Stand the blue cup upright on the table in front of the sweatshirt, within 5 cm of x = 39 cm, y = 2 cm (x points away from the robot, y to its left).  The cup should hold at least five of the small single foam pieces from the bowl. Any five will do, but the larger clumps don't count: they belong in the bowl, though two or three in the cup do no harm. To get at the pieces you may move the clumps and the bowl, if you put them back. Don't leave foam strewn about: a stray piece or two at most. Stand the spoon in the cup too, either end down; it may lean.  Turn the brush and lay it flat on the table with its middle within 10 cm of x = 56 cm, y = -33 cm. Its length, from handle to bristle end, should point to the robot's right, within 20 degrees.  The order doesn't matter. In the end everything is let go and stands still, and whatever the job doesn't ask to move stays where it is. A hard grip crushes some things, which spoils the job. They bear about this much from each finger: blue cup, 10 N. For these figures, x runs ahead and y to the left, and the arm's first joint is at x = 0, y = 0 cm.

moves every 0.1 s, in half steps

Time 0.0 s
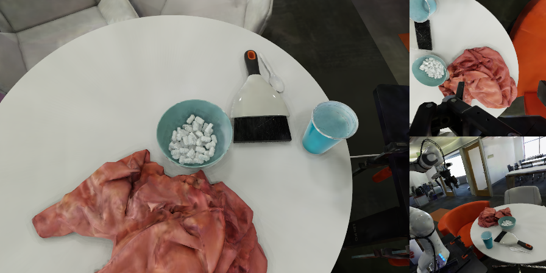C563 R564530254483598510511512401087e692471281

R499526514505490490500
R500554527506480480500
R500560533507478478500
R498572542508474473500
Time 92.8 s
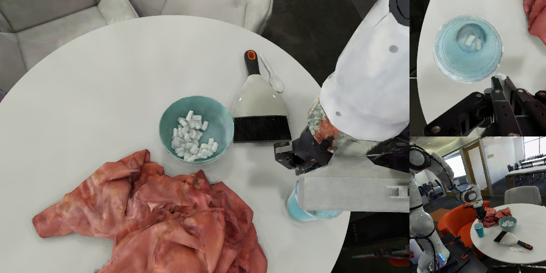C563 R545615291504600502400504502009e625467285

R534490466495514507491
R528492469497512506491
R524492470497512506491
R517492474497510506491
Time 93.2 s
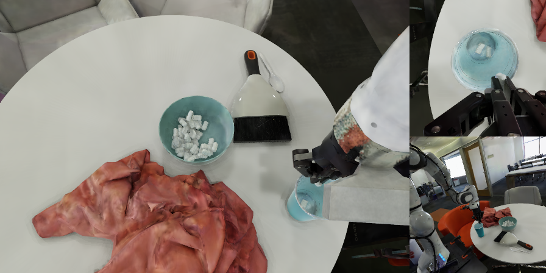C563 R551615288502600501400502506009e630465284

R511492476498510504491
R508492479497508503491
R506492480497508503491
R504494480497508503491
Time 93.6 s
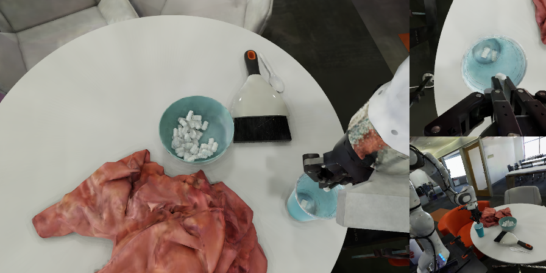C563 R554614286502600501400502507009e633464284

R502494482498508504491
R499494484498508504491
R493494487497506503491
R490492490
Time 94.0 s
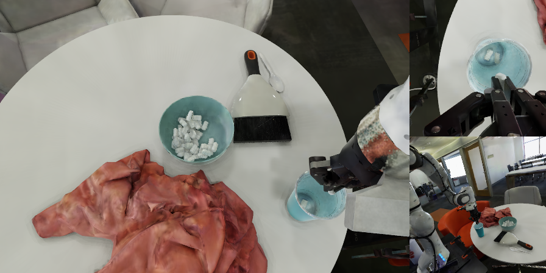C563 R556615285501600500400501509009e634464284

R488492492
R488494492
R488494492
R489496494
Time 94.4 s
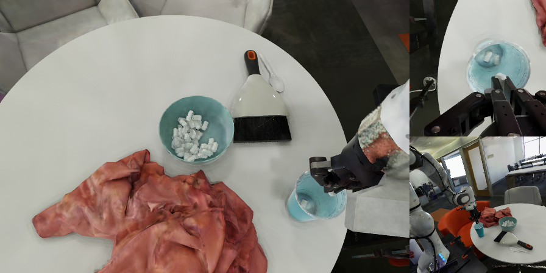C563 R555614284500600499400500510009e635464284

R489496497
R490498501
R493498504
R496500504
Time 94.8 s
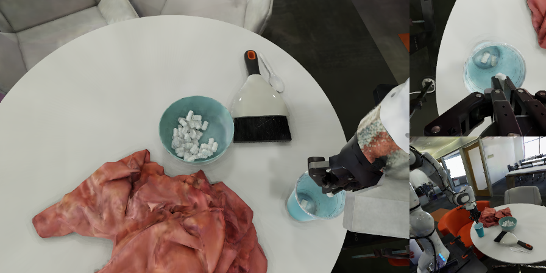C563 R554613283499600499401499511009e635464284

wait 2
R501504499
R503504500
R503504500
R501504501
hold
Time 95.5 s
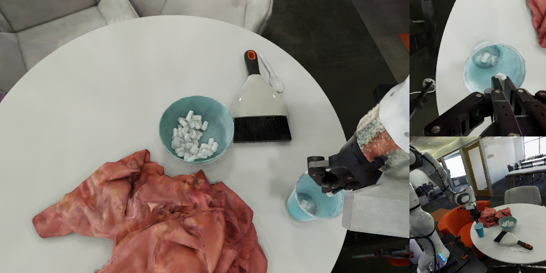C563 R554613283500600499401500511009e635464284

hold
hold
hold
hold
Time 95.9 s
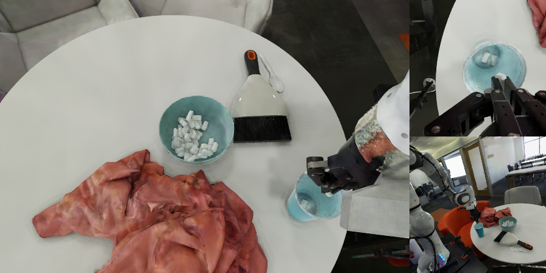C563 R554614284500600499401500511009e634464284

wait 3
R501512499
R501524499
R501550499
R499574499
R496580498
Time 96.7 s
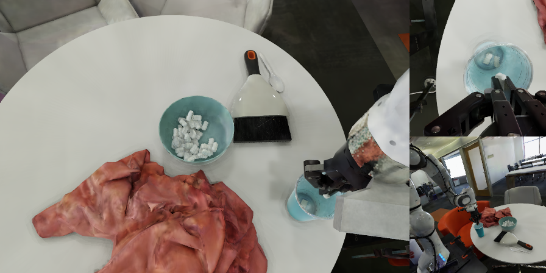C563 R555619284501600499401501512009e629466283

R496580496
R493560495
R490540495
R489522497500494503514
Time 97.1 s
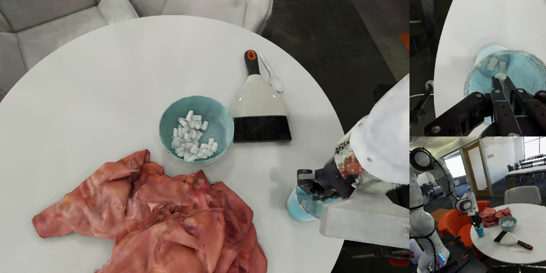C563 R556628284502600500401502513009e620469282

R490510498500494506510
R492504497500494506510
R494500497500494506500
R492454500498494504500
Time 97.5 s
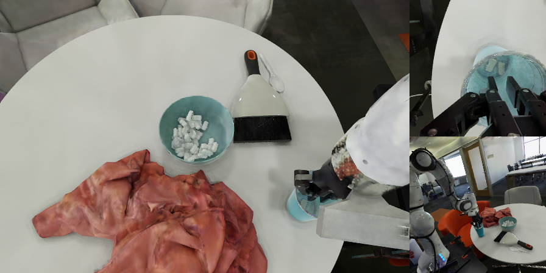C563 R555629284502600500401502513019e619469282

R487408504498496504500
R467404523499498501500
R450412541499498499500
R440436556499500496500
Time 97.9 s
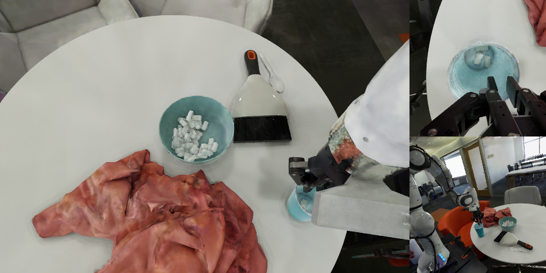C563 R549618286501600499401501514019e625467283

R454464548
R451484553499500493500
R444496554500500492500
R432502562499502490500
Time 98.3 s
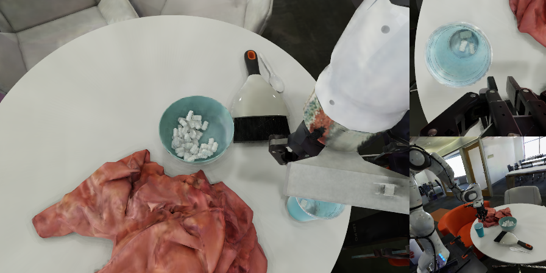C563 R541614293503600499401503515019e623467284

R441506551498500491500
R437508553498500491500
R434508555498502491500
R425506561496502490500
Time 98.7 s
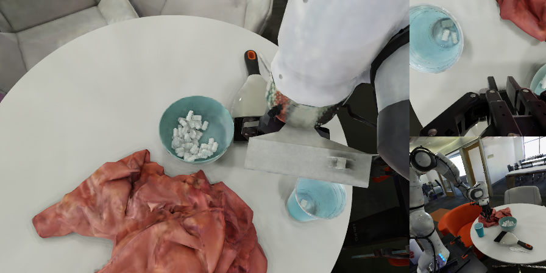C563 R532614300506600499402506517019e616471285

R440506550498502491500
R437512553496500493500
R433518554496502493500
R425520561496502490500
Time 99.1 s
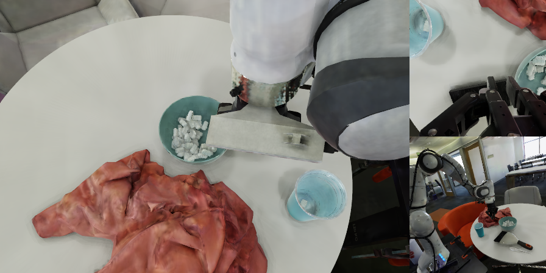C563 R523615307510600499402510519019e608476287

R440518550496500493500
R437530550496500493500
R437540550496500493500
R436544551496502493500
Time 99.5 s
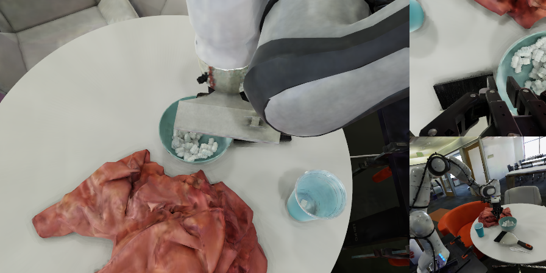C563 R514618314513599498403513521019e600482289

R443542544496502493500
R452542539495500494500
R461540531496500496500
R468536524494500497500
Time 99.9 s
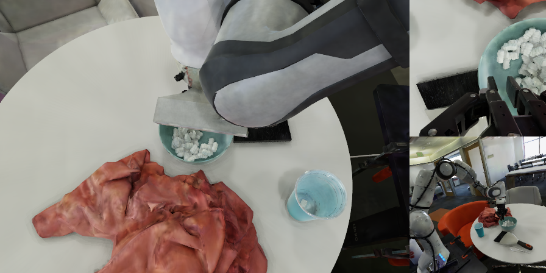C563 R508624319515599498404515522019e592490290

R474532522494500497500
R478526518494498497500
R482520516494498497500
R485518514494498497500
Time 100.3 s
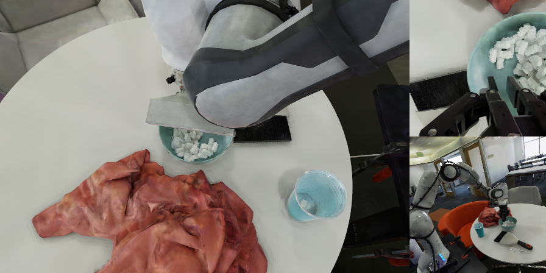C563 R505627321516599498404516523019e589494291

R487516512494500500500
R487516512494500500500
R488514511494500500500
R491510508494498500500
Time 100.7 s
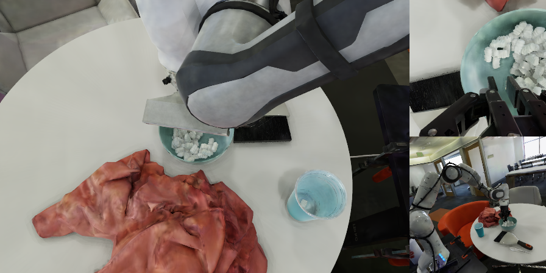C563 R504630322517599498404517523019e587497292

R494506505494498500500
R497502506494498500500
R498500504493498498500
R500500503493498498500
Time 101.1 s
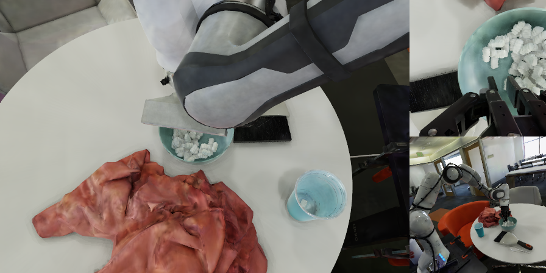C563 R503630322517599498404517523019e586498292

R500500503494498500500
hold
hold
hold
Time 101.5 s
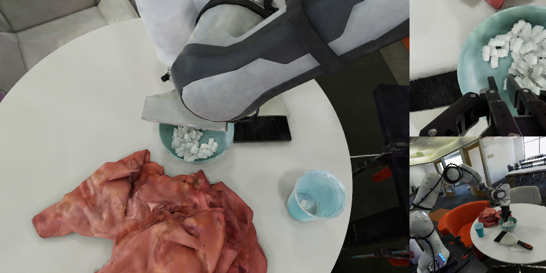C563 R503630323517598496404517522019e586498293

hold
hold
hold
hold
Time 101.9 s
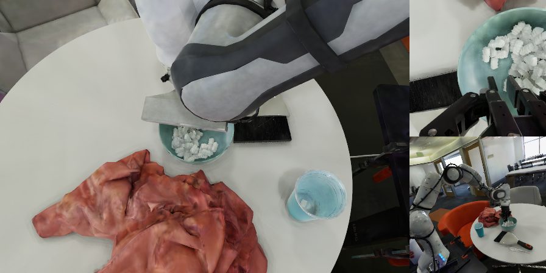C563 R503630322517598496404517522019e586498294

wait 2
R504528502501498504500
R507552502502496509500
R510568502502496511500
R513570502502494511500
R513556502502496511500
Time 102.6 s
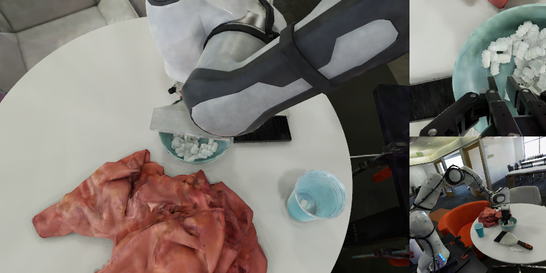C563 R504638323514599497403515520019e584501294

R508542500502496509500
R507530499501498507500
R504524499
R504518499
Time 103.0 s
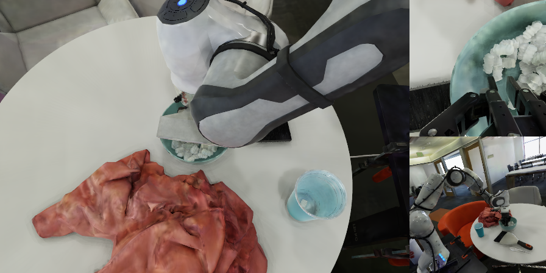C563 R505644323512599498403513519019e583503294

R504516499
R503518500
R503516500
R503518500
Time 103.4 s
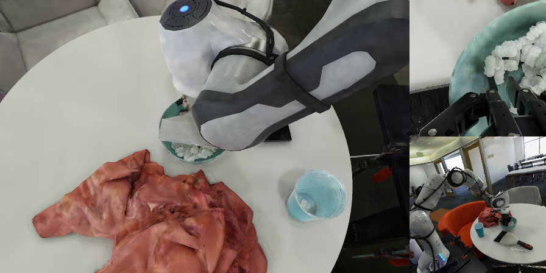C563 R505646323512599498403512519019e582504294

R503516500
R503512500
R500508500
hold
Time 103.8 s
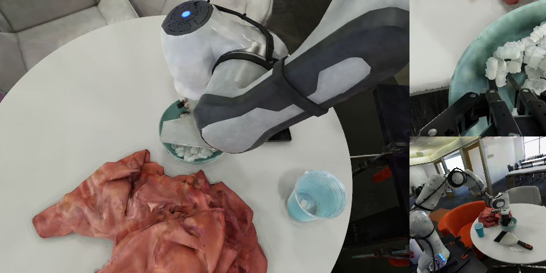C563 R505648323512599498403513519019e582505294

hold
hold
hold
hold
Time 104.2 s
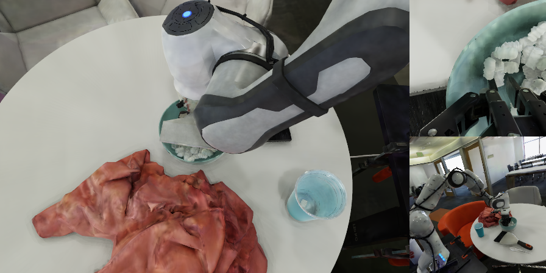C563 R505648323511599498402511519019e582505294

R504500499
R504500499
R504498499
R504496499
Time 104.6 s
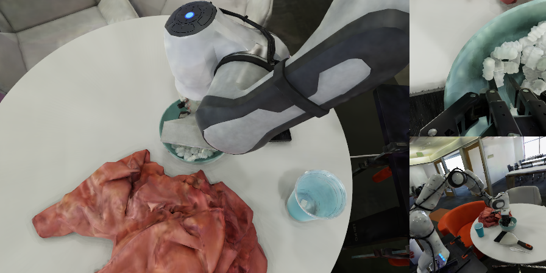C563 R505649323510599498402510519019e582505294

R504496499
R504496499500500500481
R504496499500500500481
R504498499499500499484
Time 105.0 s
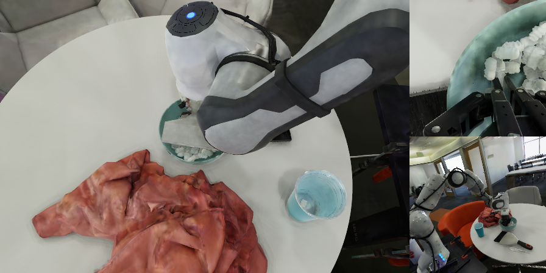C563 R505649323510599498402510519009e582505294

R503496500500500500491
R501496499500500500491
R501496499500500500491
hold
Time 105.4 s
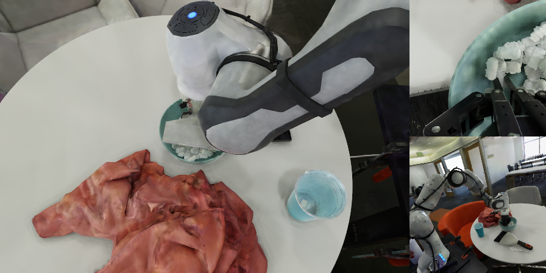C563 R506649323510599498402510519009e582505294

hold
hold
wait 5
R496478501
R494454503
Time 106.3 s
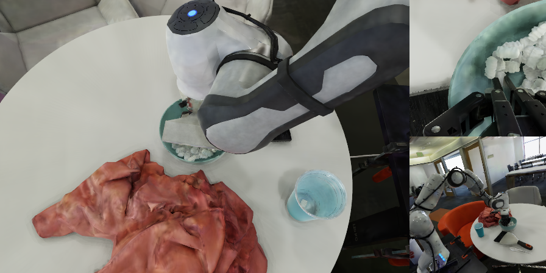C563 R505648323510599498402510519009e583504294

R493408501
R497370500
R523350484500488497491
R549346471501474499491
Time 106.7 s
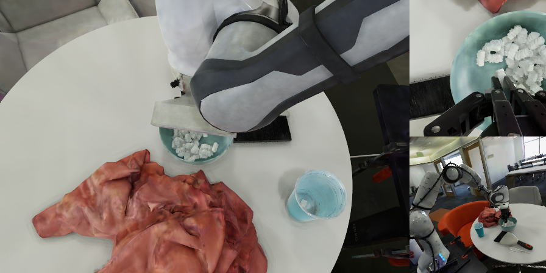C563 R502631322507600496402508516009e589495293

R575378458503464500491
R590410450503462500491
R597434446503462500491
R597458446504464502491
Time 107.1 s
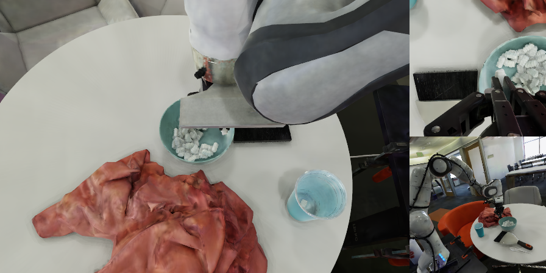C563 R512616314507600497400507498009e601481290

R593472444503466503491
R591480443504466504491
R571486459504474504491
R568488459504474504491
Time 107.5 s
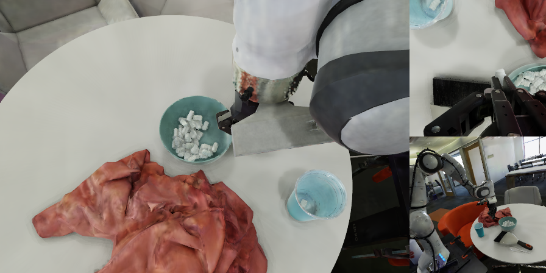C563 R524614306506600498402506483009e610474288

R570490457504472504491
R574494451503470506491
R561494460503476506491
R562492459503474506491
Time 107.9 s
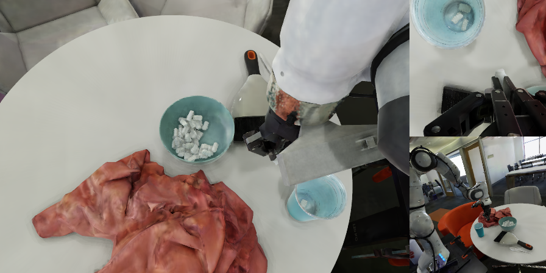C563 R534614298505600498405504470009e618470287

R565492456503472506491
R568492453503470506491
R557492458503474506491
R551490464503478506491
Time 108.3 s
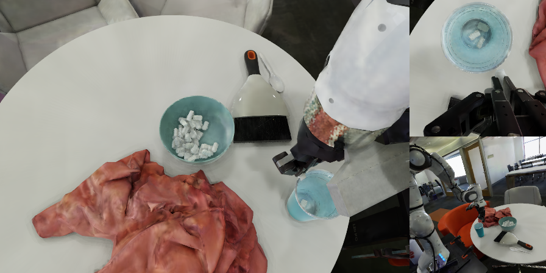C563 R544615291504600498409503458009e625467285

R542490469503480506491
R535492473503482506491
R528492477503484506491
R521492481503486506491
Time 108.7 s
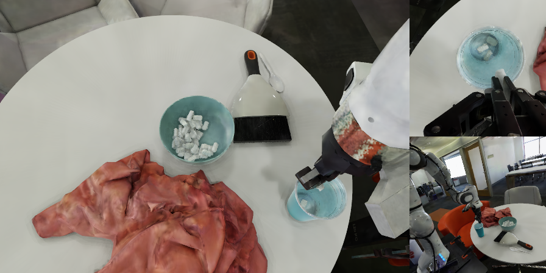C563 R551615287502600499413501450009e630465285

R515492486503488506491
R510492488501490504491
R509492489501492504491
R506492489503492503491
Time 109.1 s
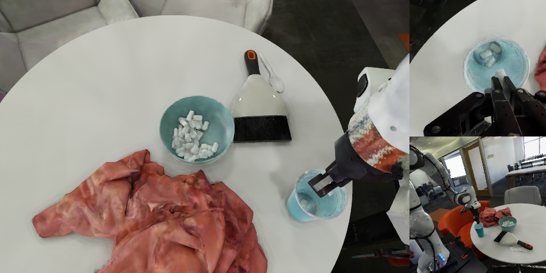C563 R554615285501600499415501447009e633464284

R505492487503492503491
R500494489503494503491
R496494493
R492494497
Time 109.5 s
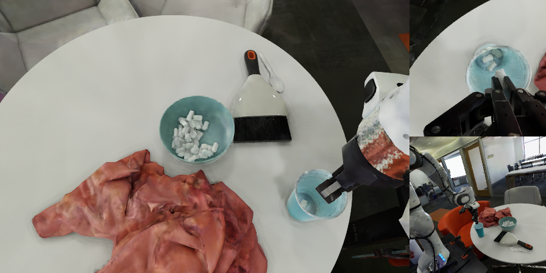C563 R556614283501600499417501445009e634464284

R489494500
R487494501
R490494501
R491496502
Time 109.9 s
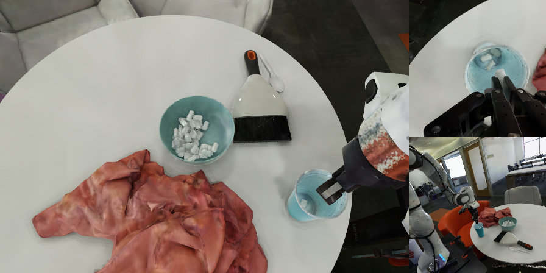C563 R555614283500600500418500443009e635464284

R493498501
R494498503
R496500501
R496500501
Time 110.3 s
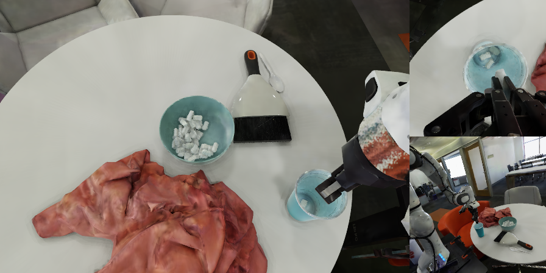C563 R555613283500600500417500444009e635464284

hold
hold
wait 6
R500516500
R499526501
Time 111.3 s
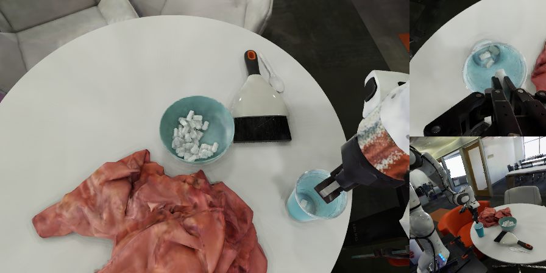C563 R555614283500600500417500444009e634464284

R497554500
R494576500
R493582501
R493580501
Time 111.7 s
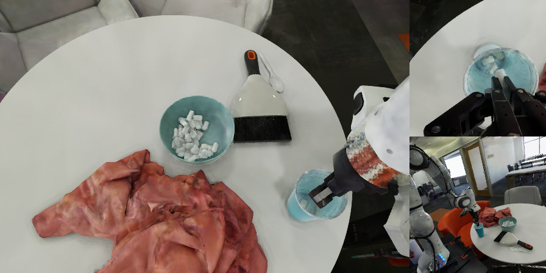C563 R555622283501600500417501444009e626466284

R492560500
R489540500
R489522500498500504514
R489512500498500504508
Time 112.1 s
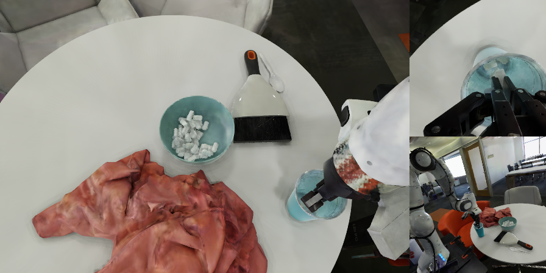C563 R555629284502600500417502444013e619469283

R492504500498500504508
R494500500
R491452502
R488406505
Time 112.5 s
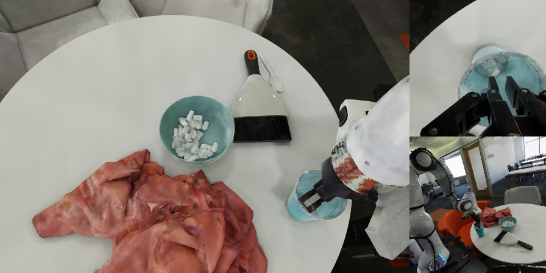C563 R554628284501600500417501444016e619469283

R469400520495486507500
R455406536491470511500
R443436553488462511500
R437466564488462508500
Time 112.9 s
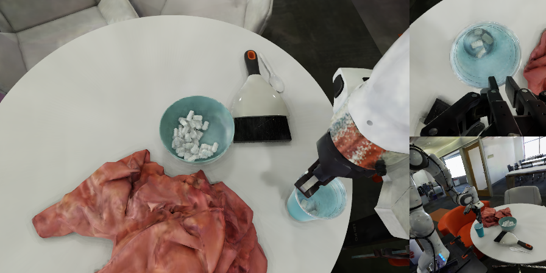C563 R546616288497600497424496435016e627466285

R431486567490462507500
R424498565490462507500
R420506563490462507500
R421510559490462507500
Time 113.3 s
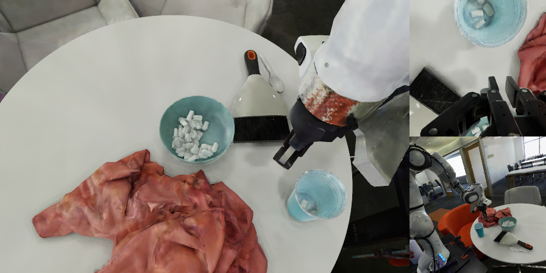C563 R537613296494600494435491424016e624467287

R417510558488462505500
R416510556487462507500
R412508555487462507500
R433508540488472505500
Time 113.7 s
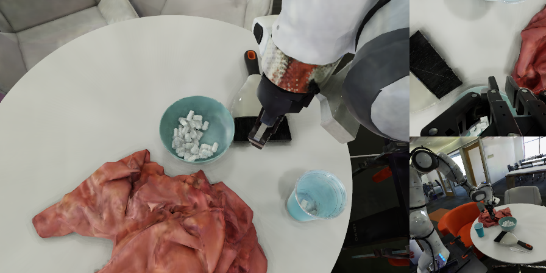C563 R525614306494599488451487414016e615472291

R432510538488472505500
R428510540487472504500
R418510546486470505500
R431508540487476504500
